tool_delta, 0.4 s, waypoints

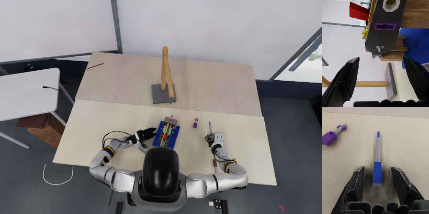R 323 1032 386, -3 53 85, 100 1 3, 40. L -13 955 377, 92 2 38, 0 100 -4, 63. Camera 1041, 2 87 49, 100 -2 0

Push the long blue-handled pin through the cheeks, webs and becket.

R500501500499500500465 L500500500500500500499
